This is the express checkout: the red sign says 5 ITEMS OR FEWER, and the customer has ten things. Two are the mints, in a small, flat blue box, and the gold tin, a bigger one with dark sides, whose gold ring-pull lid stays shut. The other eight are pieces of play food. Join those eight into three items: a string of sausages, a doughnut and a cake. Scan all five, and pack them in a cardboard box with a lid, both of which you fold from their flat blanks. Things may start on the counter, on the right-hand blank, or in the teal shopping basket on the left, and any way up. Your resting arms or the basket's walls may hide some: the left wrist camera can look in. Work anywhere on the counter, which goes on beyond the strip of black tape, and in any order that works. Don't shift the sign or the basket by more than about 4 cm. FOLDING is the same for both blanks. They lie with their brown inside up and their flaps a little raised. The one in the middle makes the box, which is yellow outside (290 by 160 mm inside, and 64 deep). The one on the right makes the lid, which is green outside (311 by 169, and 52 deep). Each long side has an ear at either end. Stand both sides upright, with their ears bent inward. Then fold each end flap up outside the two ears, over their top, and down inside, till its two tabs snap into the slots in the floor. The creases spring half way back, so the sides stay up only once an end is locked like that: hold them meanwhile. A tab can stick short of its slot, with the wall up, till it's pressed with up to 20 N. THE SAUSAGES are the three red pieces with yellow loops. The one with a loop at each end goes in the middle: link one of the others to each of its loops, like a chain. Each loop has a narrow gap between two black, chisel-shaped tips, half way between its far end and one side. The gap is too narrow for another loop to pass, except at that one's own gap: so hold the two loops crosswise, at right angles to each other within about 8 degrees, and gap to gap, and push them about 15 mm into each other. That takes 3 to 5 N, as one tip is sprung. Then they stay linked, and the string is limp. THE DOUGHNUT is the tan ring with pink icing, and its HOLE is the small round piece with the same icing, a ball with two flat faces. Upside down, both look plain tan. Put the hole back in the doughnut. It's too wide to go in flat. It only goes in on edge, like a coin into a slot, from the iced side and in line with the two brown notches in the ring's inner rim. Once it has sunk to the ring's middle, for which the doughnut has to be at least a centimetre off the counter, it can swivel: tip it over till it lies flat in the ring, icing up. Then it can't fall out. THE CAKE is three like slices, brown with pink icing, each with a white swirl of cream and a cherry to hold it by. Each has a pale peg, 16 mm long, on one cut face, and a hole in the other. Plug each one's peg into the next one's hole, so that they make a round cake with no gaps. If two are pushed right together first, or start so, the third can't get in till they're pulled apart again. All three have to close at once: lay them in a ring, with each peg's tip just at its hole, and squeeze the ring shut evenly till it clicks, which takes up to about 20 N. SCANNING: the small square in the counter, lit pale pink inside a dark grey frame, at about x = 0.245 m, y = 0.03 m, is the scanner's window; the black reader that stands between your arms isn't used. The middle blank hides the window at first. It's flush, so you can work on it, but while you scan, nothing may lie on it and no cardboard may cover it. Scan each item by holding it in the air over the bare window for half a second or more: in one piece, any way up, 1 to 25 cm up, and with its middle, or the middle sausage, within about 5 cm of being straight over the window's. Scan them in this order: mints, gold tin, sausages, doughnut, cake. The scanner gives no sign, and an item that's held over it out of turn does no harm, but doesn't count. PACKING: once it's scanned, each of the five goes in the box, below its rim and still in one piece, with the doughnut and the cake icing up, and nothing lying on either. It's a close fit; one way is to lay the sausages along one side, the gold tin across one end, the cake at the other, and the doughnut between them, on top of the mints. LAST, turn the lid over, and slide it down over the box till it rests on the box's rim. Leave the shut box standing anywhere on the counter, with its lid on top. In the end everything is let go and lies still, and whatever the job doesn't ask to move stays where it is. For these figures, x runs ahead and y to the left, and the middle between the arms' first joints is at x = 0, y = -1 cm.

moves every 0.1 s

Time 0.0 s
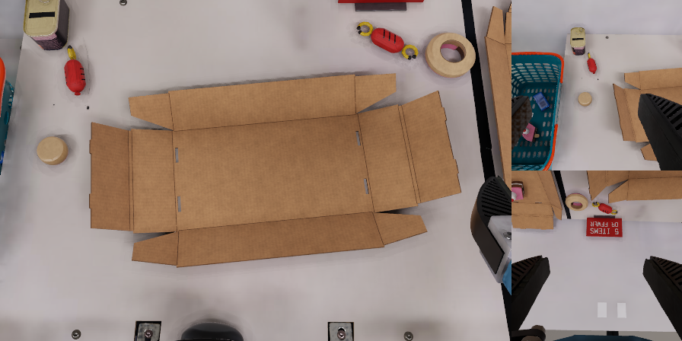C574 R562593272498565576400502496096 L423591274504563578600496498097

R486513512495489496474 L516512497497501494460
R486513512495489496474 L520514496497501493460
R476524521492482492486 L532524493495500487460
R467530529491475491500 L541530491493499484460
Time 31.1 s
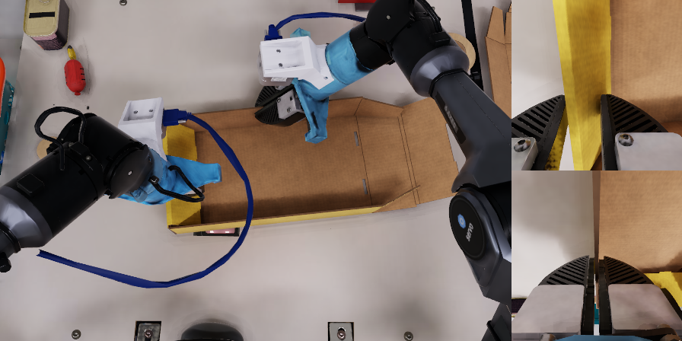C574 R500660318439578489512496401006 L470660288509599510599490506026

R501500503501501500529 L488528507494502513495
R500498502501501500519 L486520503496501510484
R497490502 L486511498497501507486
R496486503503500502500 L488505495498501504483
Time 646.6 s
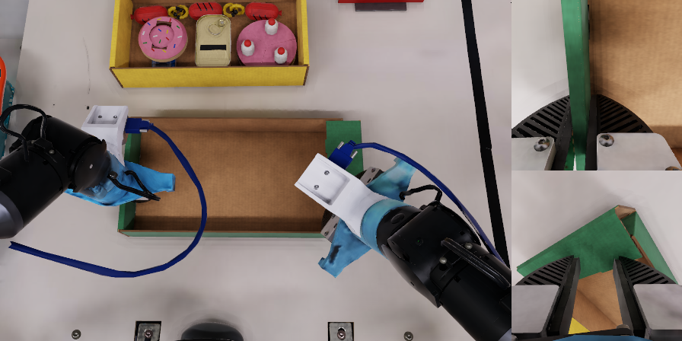C574 R530654282489593536439522424033 L452666287500600506600500498010

R509507500498524501500
R510508499495525502509
R511508498494525501509
R512507498493525501513
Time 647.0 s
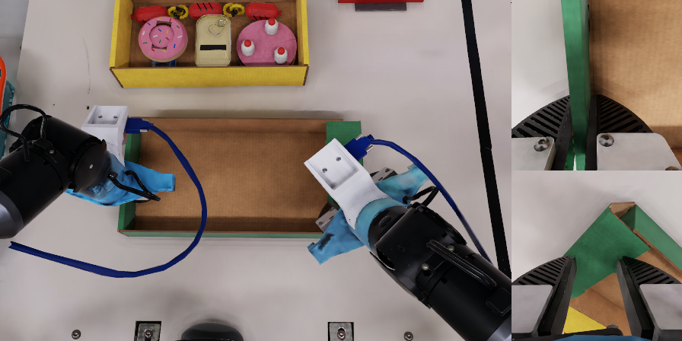C574 R532654283496593537421519442043 L452666287500600506600500498010

R513508498493524502509
R515508498493524503517
R517508498492525503513
R513510497490519508505
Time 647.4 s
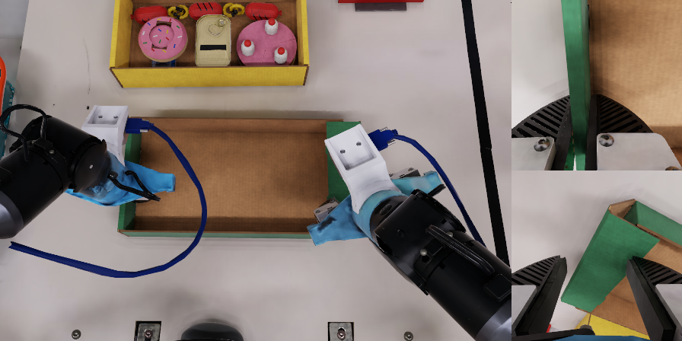C574 R535654283500594533408513462061 L452666287500600506600500498010

R507512496488513512500
R504512496488508515500
R503512495488505516500
R502512495489503516500
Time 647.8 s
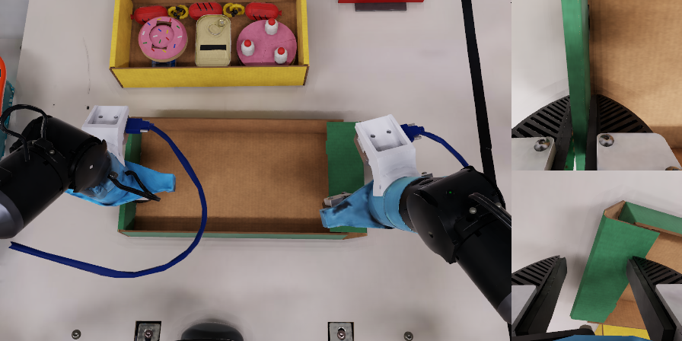C574 R536656282487596523404493473061 L452666287500600506600500498010

R501511495490503517500
R500511495491503518500
R500511495491503518500
R492508495491502515485
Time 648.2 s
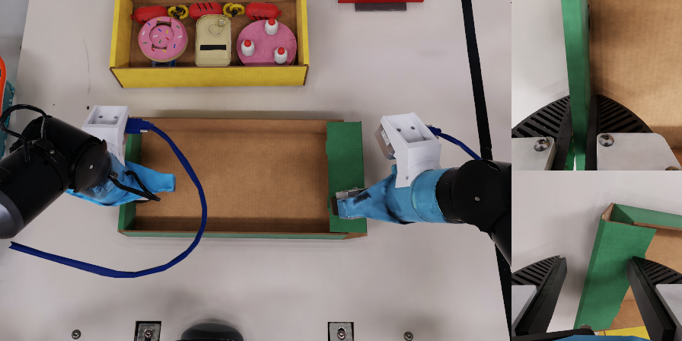C574 R536658282469594516406472479057 L452666287500600506600500498010

R484506495491501512485
R479505495490501512479
R477505496489501514486
R482505497492501511493
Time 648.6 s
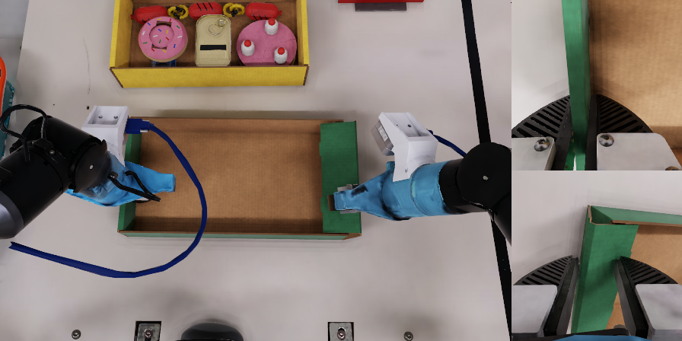C574 R531659281457590509410459484035 L452666287500600506600500498010

R489503498495500507500
R493502500498502497500
R494502500499505490500
R494503501500507486495
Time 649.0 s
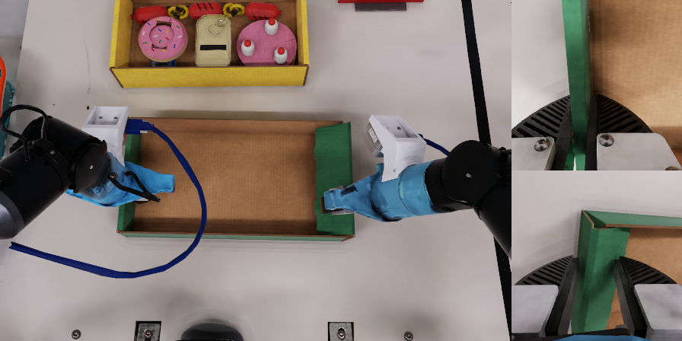C574 R528661280462592506408463488034 L452666287500600505600500497010

R496502504501508484495
R498500505501508483500
R498500506501509482500
R500504508499508485492
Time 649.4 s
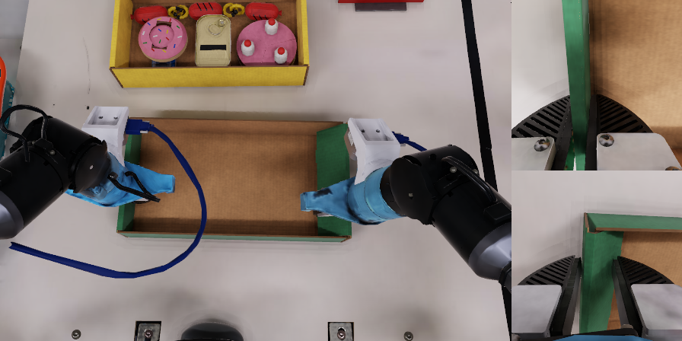C574 R528662279483598507402483494029 L451666287500600505600500497010

R503507511498507488492
R503508511498505492495
R503507511499504494500
R503504511499502495500
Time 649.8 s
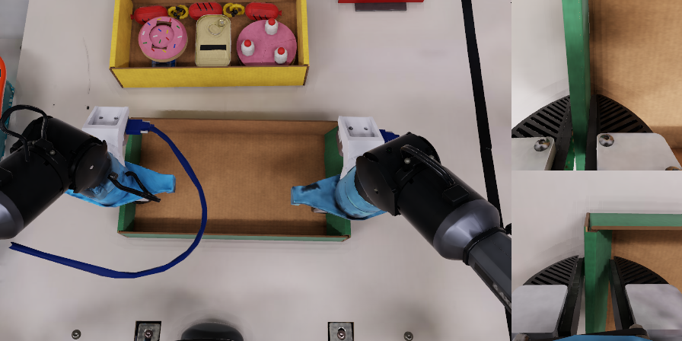C574 R529666280493600504400493499023 L452666286500600505600500498010

R503503512500502495500
R503502511500501495500
R505500510501501497486
R506498508501501499486
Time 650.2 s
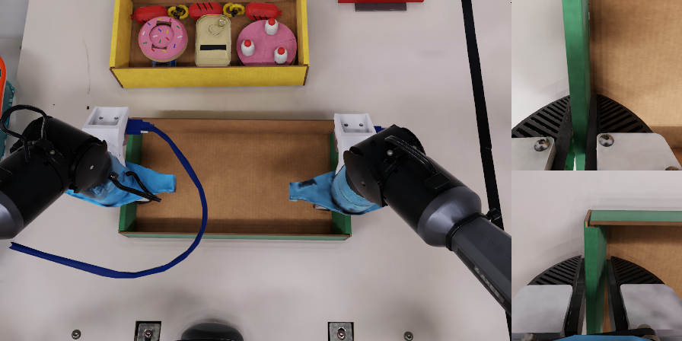C574 R530667282498600503400498499015 L452666286501600505600499498010

R506497507502501499484
R503497507502501500488
R501497506501501500493
R501497506501500500492
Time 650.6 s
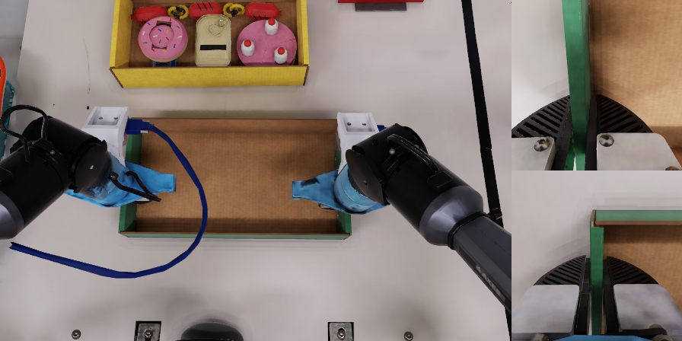C574 R531667282499600503400499500009 L452666286501600505600499498010

R501497506502500500492
R501497506
R501497506
R501497506
R501497506
R501497506
R501497505
R500498505
R500498504
R500498504
R501498504
R501498504
R500498504
R500498504
R501498504
R500498504
R500498504
R500496504501501501518 L500499500500500500517
R501495504501501501518 L500497500500500500517
R500471504503500502514 L500473500503500499513
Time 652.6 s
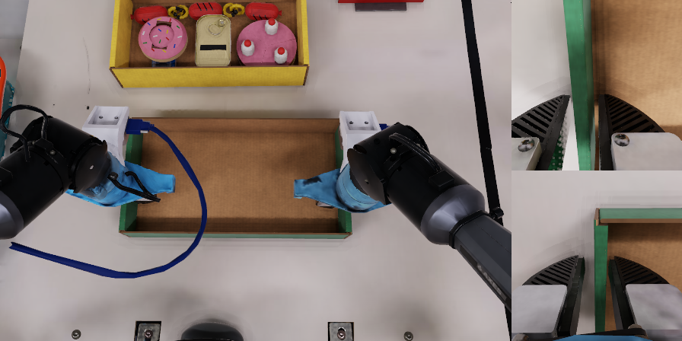C574 R532667282500600503400500500024 L451665287500600506600500497024

R498447503505500503500 L501450500507499496500
R499442503504506505500 L500444501507492493500
R502448503502512507500 L497452502504486491500
R503469501497522510500 L497473500498476489500
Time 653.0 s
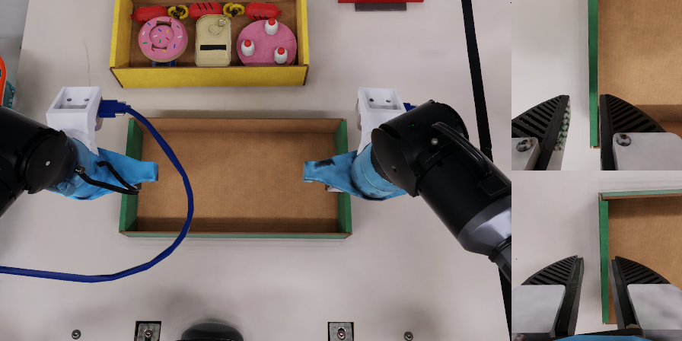C574 R534651285497600508400497507026 L450649288504599513600496503025

R500482499493531513500 L499487499493467486500
R497490499491536515500 L502495498490463485500
R496492500491537515500 L503497499490461485500
R496494501490537514500 L503498500489461485500
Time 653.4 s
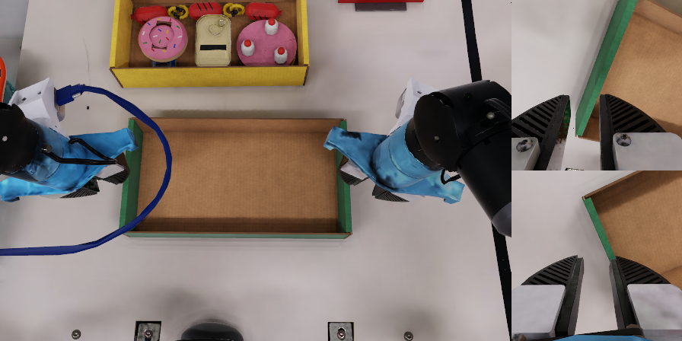C574 R535648285487599502411488544026 L448646289513599509591485540025

R496496501490537514500 L502500501488460485500
R496496502490537514500 L502501501488461485500
R497496502489537514500 L502502501488461485500
R497497502489537514500 L502502501487461485500
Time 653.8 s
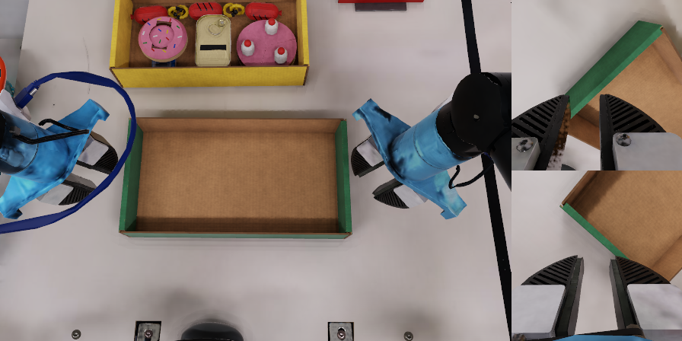C574 R536648286476597500439485577026 L446645290524597507564479574025

R497498502488537514500 L502503500486461484500
R497498501488537514500 L502504500485461484500
R497499500487537515500 L501505500485461484500
R497499500487537515500 L501505500485461484500
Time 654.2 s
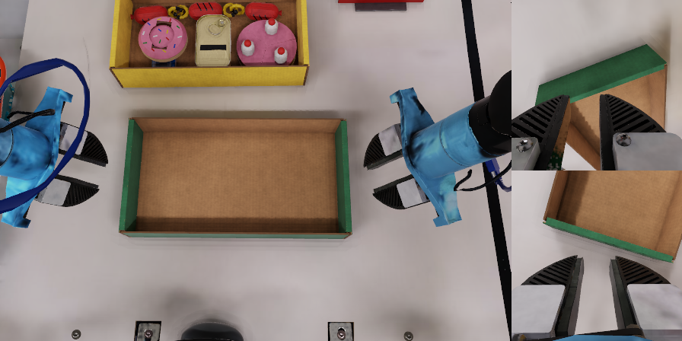C574 R537647287465594501477490597026 L444645292535594508526483595025

R497499501487536515500 L501504500485462484500
R498498502487536515500 L502503502485462484500
R498498504487537515500 L501502503485462484500
R498497505487537516500 L501502504485461484500
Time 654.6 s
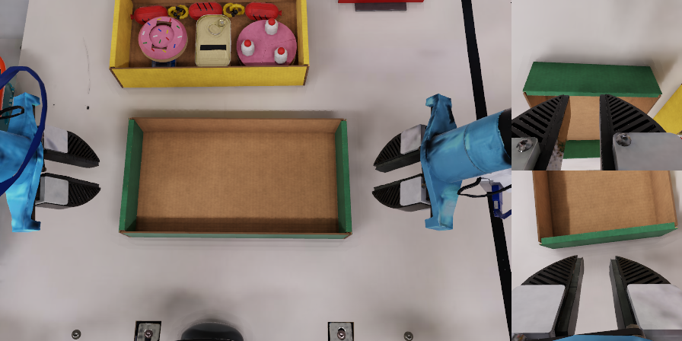C574 R538647288454589503517505598026 L442646291545589509485497599025

R498496506488537516500 L500501505485461483500
R499496508488537516500 L500500506486461483500
R500495509489537516500 L500499506486462482500
R500494510489537516500 L500498506486462482500
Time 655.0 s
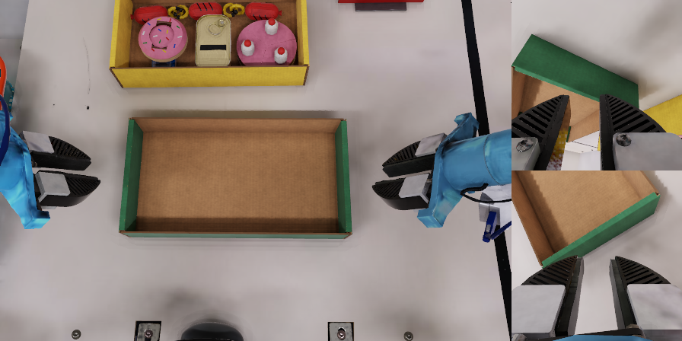C574 R540648289446583509548522585026 L440647292552584515453513587025

R500493510489537517500 L499498506486462481500
R499493509493525512500 L500498505490473486500
R498493507498514507500 L502498505494484492500
R494504506499505506474 L505508504495494493474
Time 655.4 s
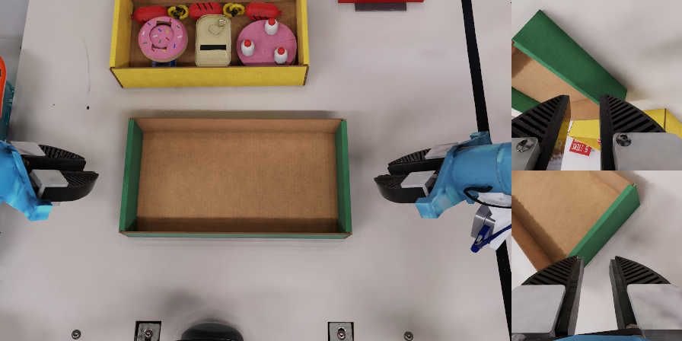C574 R541648290440579517566537565019 L438648292557579522433530568019

R491515505498501507474 L508520503493499492474
R489524505497498508488 L510529502491502490488
R489529505496497508500 L511534500489504490500
R489529505496497507500 L512533500489504490500
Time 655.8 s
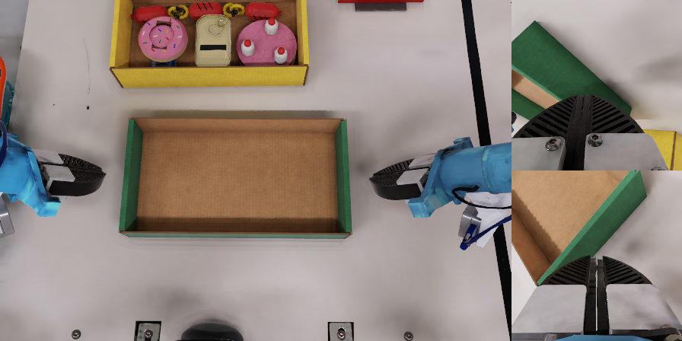C574 R539656290435575510561544566000 L440657292563576512439540569000

R488529504496497507500 L512532500489504490500
R490518504498499506500 L510519501492502492500
R492508504500500504500 L507508502495499494500
R494500505501502503500 L506500502497498496500
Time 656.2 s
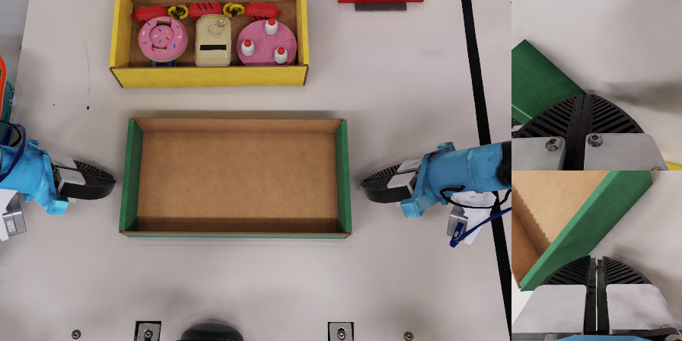C574 R537663290432573505557548566000 L442664292567574504444547569000

R495498505501502502500 L506498502498497496500
R495498504501502502500 L505499502498497496500
R495498504501502502500 L505499502497497497500
R495498504501502502500 L505499501497497497500
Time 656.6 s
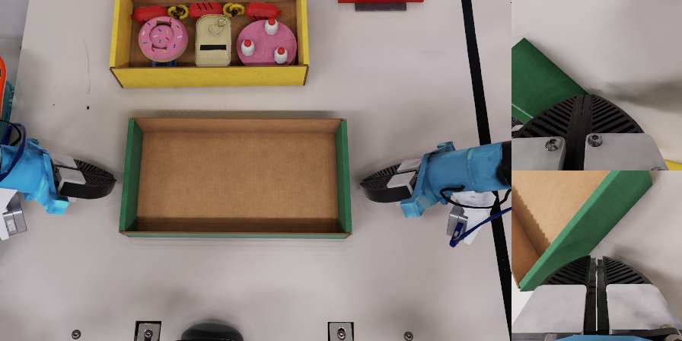C574 R537663290432573505557548567000 L442664292567574504445546569000

R495498504500502502500 L505499501497497497500
R495498504500503502500 L505499501497497497500
R496498503500502502500 L505499501497497497500
R497499503 L505499501497497497500
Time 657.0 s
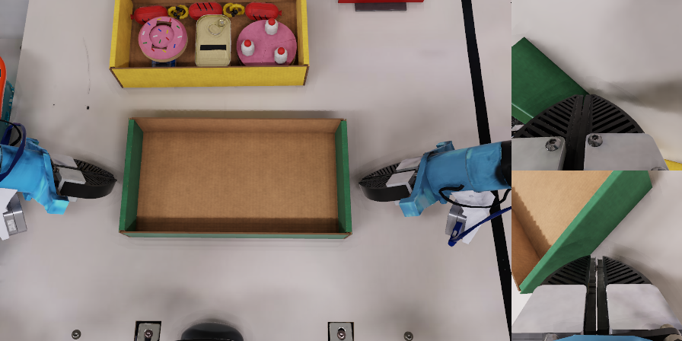C574 R537663291432573506557548566000 L442664293568573505445547569000

R497499503 L505499501497497497500
R497499502 L504500500498498498500
R497499502 L502500500
R497498503
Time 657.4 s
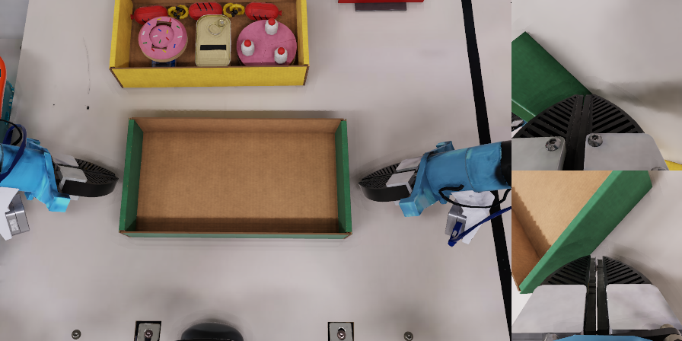C574 R537663291432573506557548566000 L443663293569572505444549567000

R497498502 L502501499
R496499502
R496499502
R497498503
R497498503
R497499502
R497499502
R497499502
R497499502
R497498503
R497499503 L500500500
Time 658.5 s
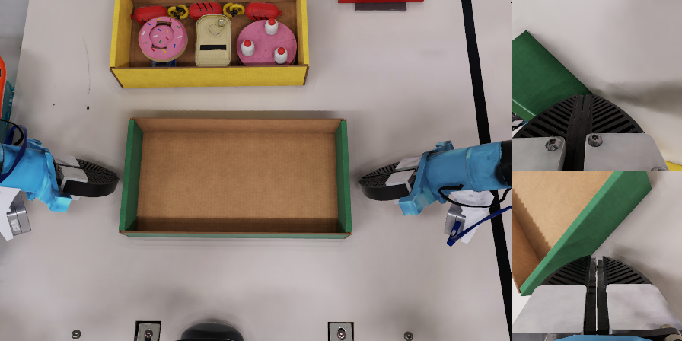C574 R536662291431572506557549566000 L443663293569572505444549567000

R494499502 L504500500
R490499502 L509500500
R487499502 L512500500
R486499501 L512500501
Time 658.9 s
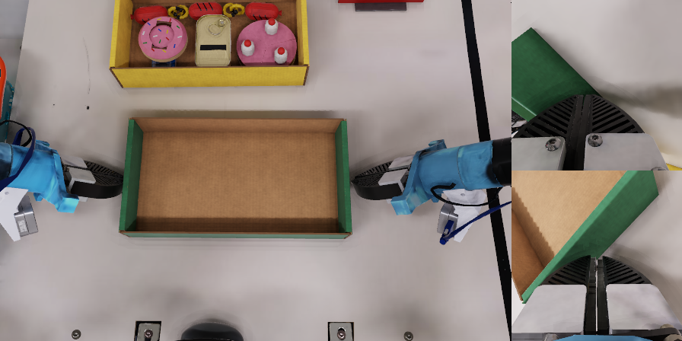C574 R534663291431572506557549566000 L446664292570572503445550566000

R486499501 L512500503
R485498501 L512499503
R486496499 L512497501
R486495497 L511495498
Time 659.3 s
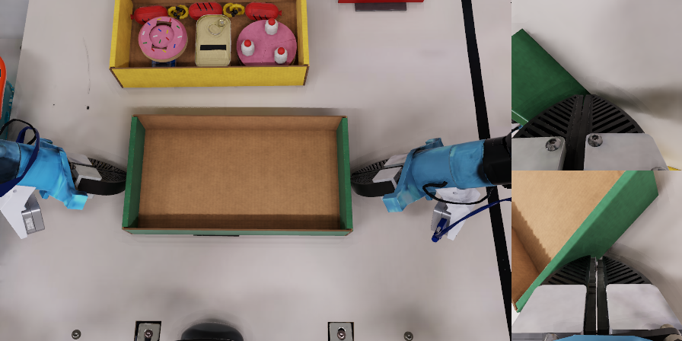C574 R533664293434575509560546566000 L447665294567574506442548566000

R488484502507496503500 L513484502508504497500
R489473508515493503500 L514474508516508497500
R490465512521490503500 L515466513523510498500
R491461515524489503500 L515462515525512499500
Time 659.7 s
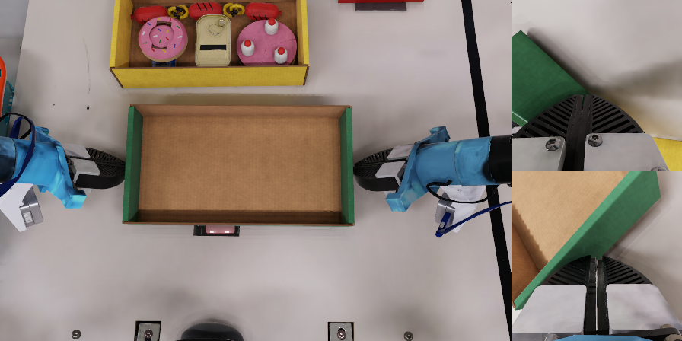C574 R534659296435574517557534575000 L447660298567573514444536575000

R491460516525488502500 L516460516526512499500
R491458517525488501500 L516459516527513500500
R490461518531481498500 L515462517532519502500
R489465518536475495500 L514465517538525506500
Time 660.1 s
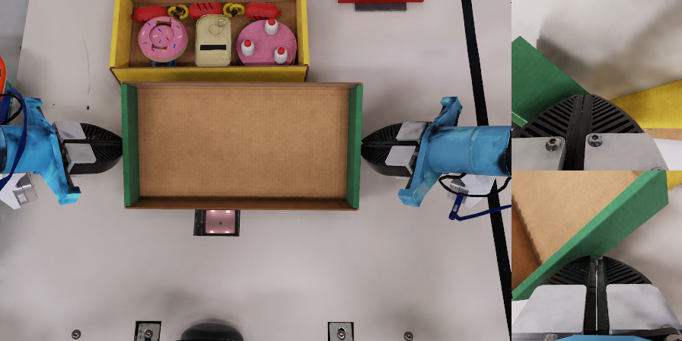C574 R535651302435570528546507588000 L448651304566570526454510588000

R488468518540471493500 L513468518542530509500
R487468518541470491500 L513469518543531511500
R487468518541471490500 L512468518544531512500
R487467519542471488500 L512468518544530513500
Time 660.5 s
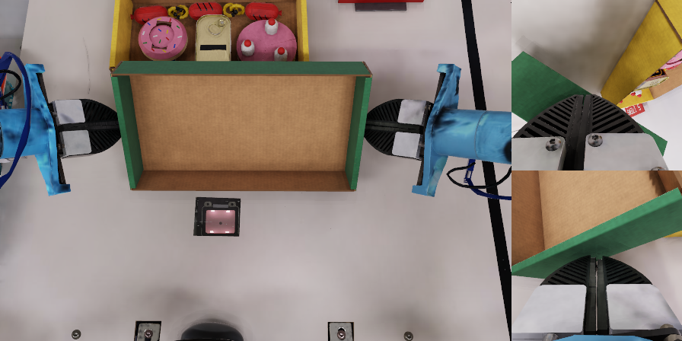C574 R535645308433565537516464592000 L449645311567566535485466593000

R487473515542471487500 L511474515544529514500
R488479511542472486500 L510480511544528515500
R488484507542473485500 L509484509544528516500
R489488505542474484500 L509487506543527517500
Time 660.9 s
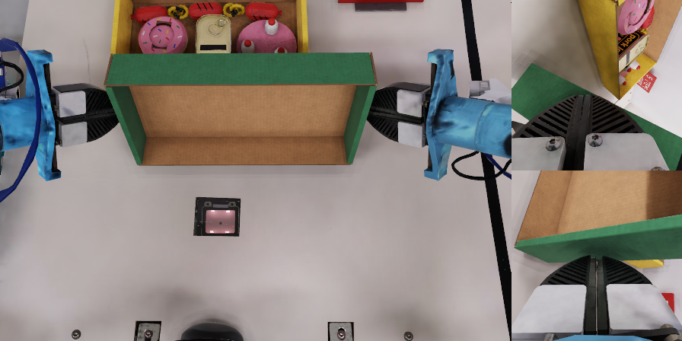C574 R535643313433559546482428567000 L450641315567560544519429568000

R488489503541474483500 L509488505543526518500
R487488503541474483500 L509488504543526518500
R487487503541474482500 L510487504544525519500
R486487502542474481500 L510487504544525520500
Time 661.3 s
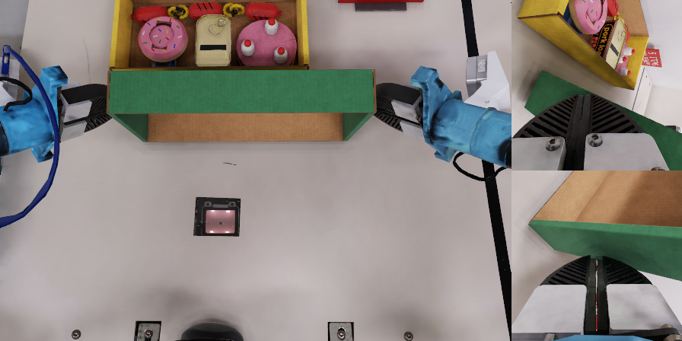C574 R536643315434553553451416523000 L451641317566554552549416524000

R486494495528481488500 L510493496530518513500
R486500487514488495500 L510498489516512506500
R486504482503493501500 L510503483505507501500
R486506480500494503500 L511504481502505499500
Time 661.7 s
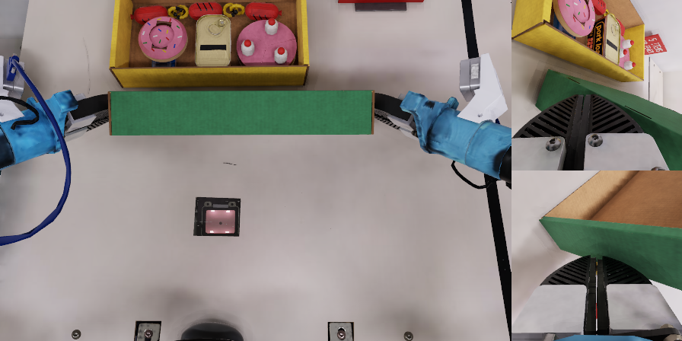C574 R536646314434551555442419506000 L451643315566551555558418507000

R486505474497494503500 L511504475498505499500
R485504467495494503500 L510504469496505499500
R485503463493494503500 L510504465494505499500
R485504461492494503500 L510505463493506499500
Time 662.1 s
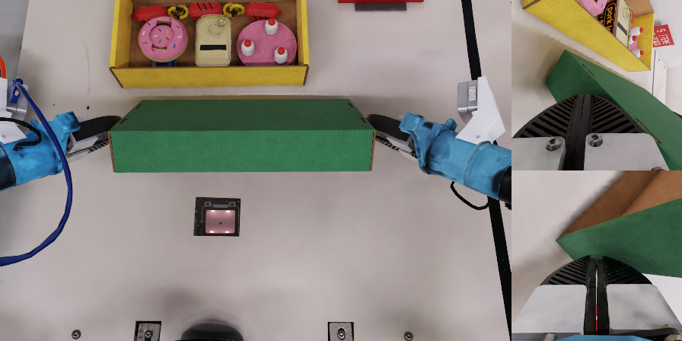C574 R536650306434555552442419512000 L451647307566555551557419512000

R485508462490494503500 L510508464491506499500
R485511463488494504500 L510511465490506499500
R485514463487494504500 L510513465489505498500
R485515463487494504500 L510514465488505498500
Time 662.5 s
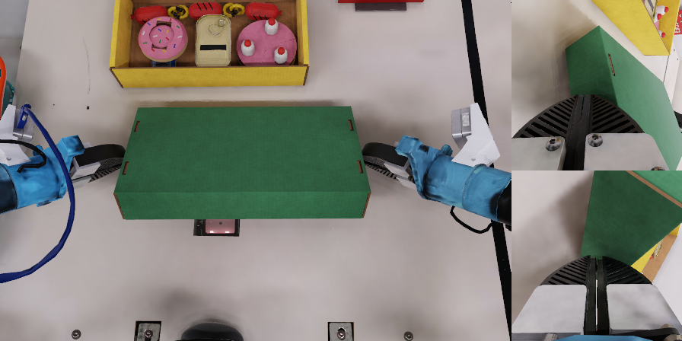C574 R536656297434561544442421522000 L451653298566561544558422523000

R485515468487494504500 L510515471489505498500
R485516474488494504500 L511516476490505497500
R485517477488495505500 L511517479490505497500
R485520477488495505500 L511520480489505497500
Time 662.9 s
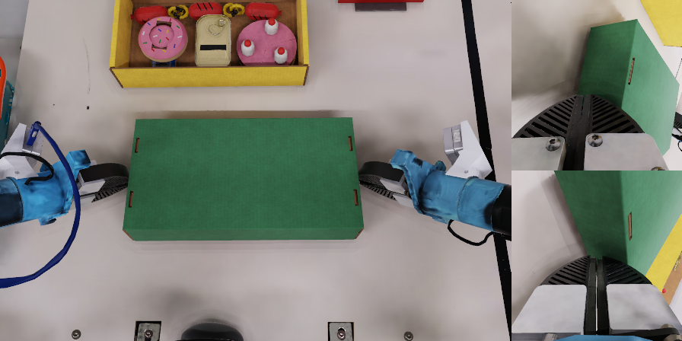C574 R536662291434566537442425531000 L451660293566566536558425532000

R485512481491495505500 L511512484492505497500
R485504485495495505500 L511504488496505497500
R493497488495497506500 L504497490496503496500
R500496488493499506500 L496496490494501495500
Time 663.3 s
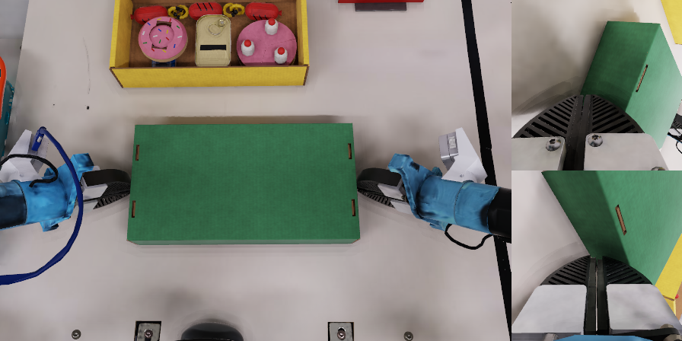C574 R536665289433567533444426536000 L451662291567567532556426537000

R506495488491501507500 L490495491493499494500
R512494492491503507500 L484495496493497495500
R512494500488512503500 L485495503490487499500
R508494505485521499500 L489496507486479503500
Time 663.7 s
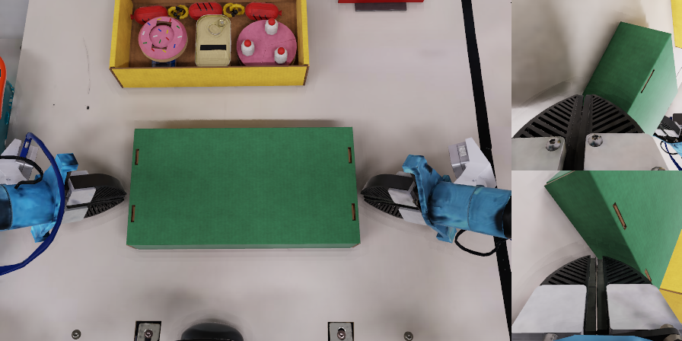C574 R538664286432567530452428550000 L448662289568567530548429551000

R504494508483528497500 L492495509484472505500
R504494509484532495500 L493495510484469507500
R504496508485534495500 L494495510486467506500
R504497507485535496500 L494496509487465506500
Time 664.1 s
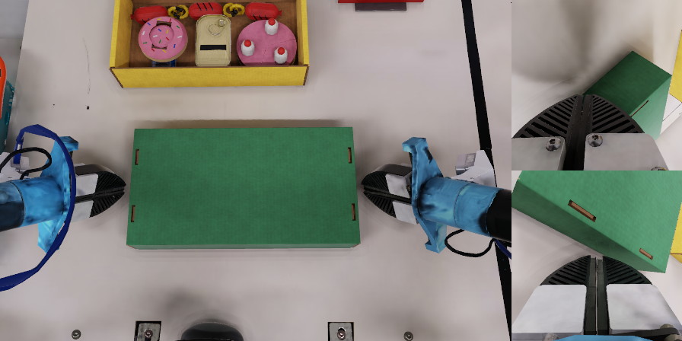C574 R538662289447576537471443577000 L447661292553577536529444578000

R505497508487536497500 L494496509489464505500
R505496508489537497500 L493495510490463504500
R505495507494526498500 L493495509495475503500
R505495506498514499500 L493494509500487502500
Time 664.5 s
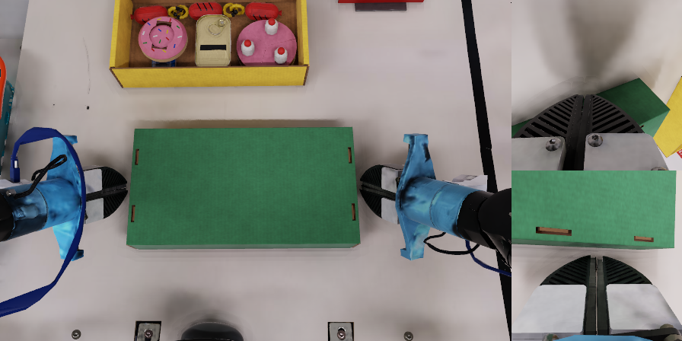C574 R537663290462583541498455590000 L446662292537584538501458591000

R505495506502505499500 L494492510504496503500
R503494506503502498500 L496491509505499503500
R503494505503501498500 L496491509505500502500
R503494505503501499500 L495491510506500502500
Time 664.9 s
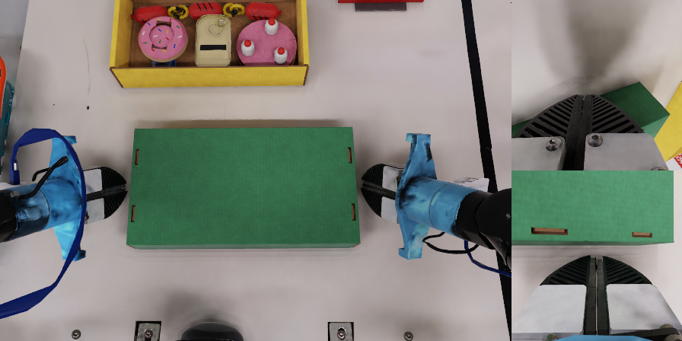C574 R538663290464584541501456590000 L446662292536585538500459591000

R503494505503500499500 L495491510506501502500
R503495505503499498500 L495491510506500502500
R503495505503500498500 L495491510505500502500
R503495505503500499500 L496491509505500502500
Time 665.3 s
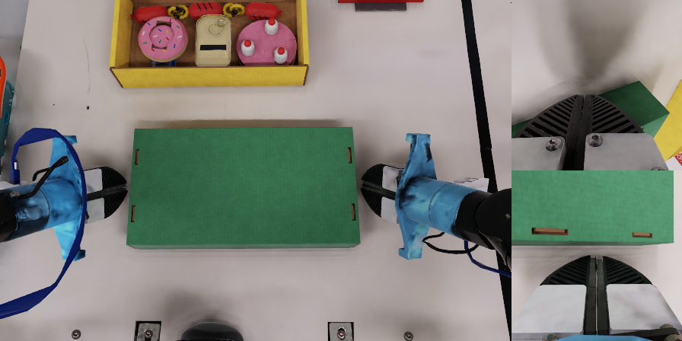C574 R538663290464584541501456590000 L446662292536585539500458591000

R502494505503500499500 L495491509505500502500
R503495505503500498500 L495491510505500502500
R503495505503500499500 L495491509505500502500
R500495499503499499500 L501491502505499502500
